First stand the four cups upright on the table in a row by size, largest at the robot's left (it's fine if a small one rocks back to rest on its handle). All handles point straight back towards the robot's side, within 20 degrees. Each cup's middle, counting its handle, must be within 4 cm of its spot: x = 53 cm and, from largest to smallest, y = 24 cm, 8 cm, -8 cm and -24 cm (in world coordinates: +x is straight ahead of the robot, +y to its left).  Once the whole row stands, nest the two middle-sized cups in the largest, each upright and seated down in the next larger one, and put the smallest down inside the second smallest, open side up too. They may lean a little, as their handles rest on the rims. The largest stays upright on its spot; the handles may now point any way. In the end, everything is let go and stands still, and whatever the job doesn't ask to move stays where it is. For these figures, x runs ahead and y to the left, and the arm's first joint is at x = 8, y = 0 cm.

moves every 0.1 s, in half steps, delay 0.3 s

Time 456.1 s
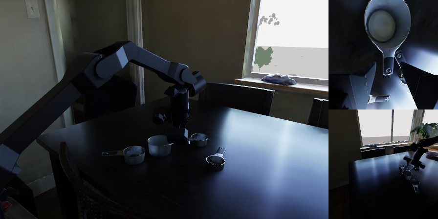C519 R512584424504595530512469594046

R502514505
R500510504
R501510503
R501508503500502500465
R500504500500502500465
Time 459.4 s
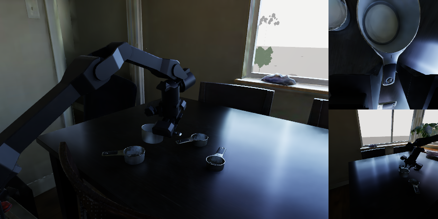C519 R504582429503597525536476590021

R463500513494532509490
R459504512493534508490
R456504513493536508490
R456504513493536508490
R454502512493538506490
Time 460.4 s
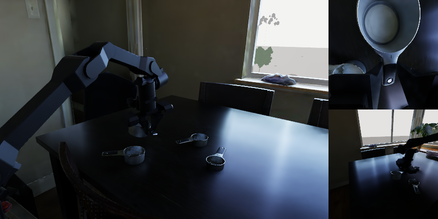C519 R484583436503599511582491556021

R452500507494542500490
R453498505494542498490
R451498504494542498490
R454498503494542498490
R454498503495542496490
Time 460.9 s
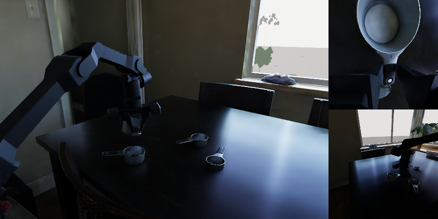C519 R472583438505600503597494524021

R456498502496540494490
R456498502498538495490
R460498499498538495490
R460498499498536493490
R462498498498534493490
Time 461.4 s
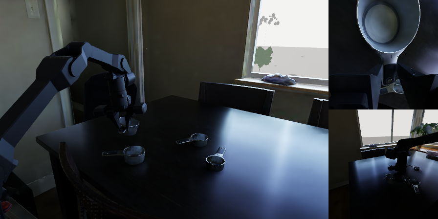C519 R460582438509599496599490489021

R464498499498532493490
R467496498498530493490
R471496497501528492490
R473498498501526492490
R475498499500524494490
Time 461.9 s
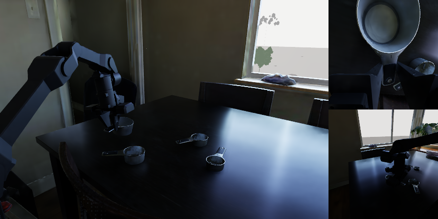C519 R450582438514599491591484461021

R477496498500520494490
R481496499502518494490
R484498498501516496490
R488498497501512496490
R492498499501508498490
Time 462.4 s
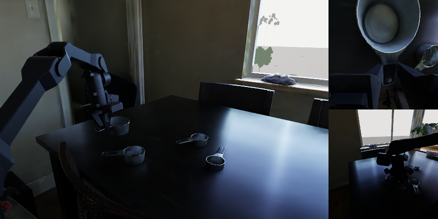C519 R443581438518598488579478443021

R496500500
hold
hold
hold
hold
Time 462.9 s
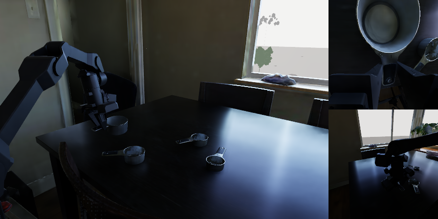C519 R441581437519597487574477437021

hold
R500512500498500499490
R500524500
R500530500496500499490
R500530500494500498490
R500530500
R500518500
R502514501498500499490
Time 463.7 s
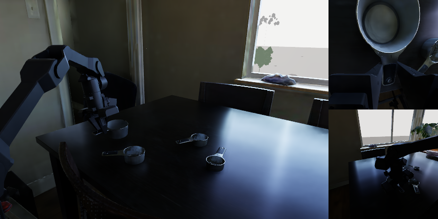C519 R441585438520597486574476437021

R500512500
R500508500498500499522
R501502498498500499522
R500500500500500500516
hold
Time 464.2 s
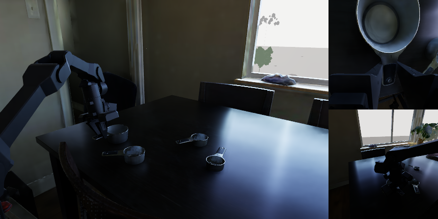C519 R441589437520596484574474438023

hold
hold
hold
hold
R497488501502500501500
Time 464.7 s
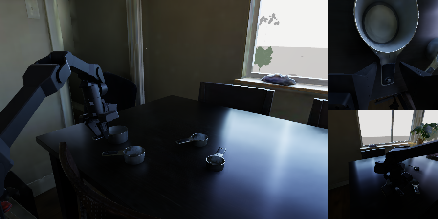C519 R441590437521596483574473438042

R496478505504500500500
R495470507507500498500
R494472504507500498500
R500472500506504500500
R505472498506510500500
R507472494506512500500
R504484495504506501500
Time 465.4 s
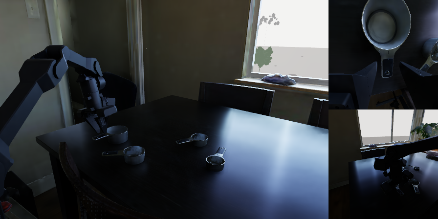C519 R440584438521597488574476437042

R501496498
hold
hold
hold
hold
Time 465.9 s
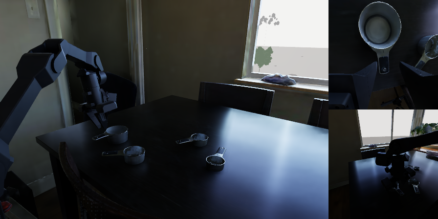C519 R441580438520597490570479432042

R506500496502504501500
R519502484503516503500
R535506466504530506500
R548506450505544509500
R552508434505550509500
R551510425505554509500
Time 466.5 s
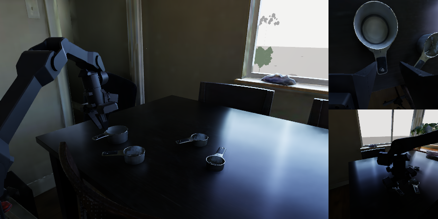C519 R444580435518598490566480427042

R543512423507552509500
R533514427505548509500
R522510440503538508500
R510504463502524505500
R504502484501510503500
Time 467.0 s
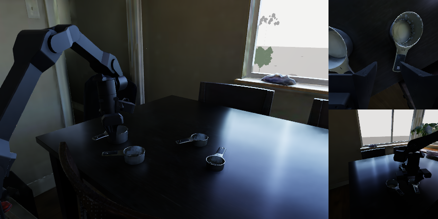C519 R456582419506599489529488405042

hold
hold
hold
hold
R500512500
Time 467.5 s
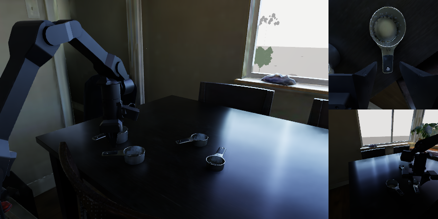C519 R458583412502599490516490402042

R501524498501498498500
R501530498500496500500
R501522498
R501520496
R501524496
R501528496
R501518498
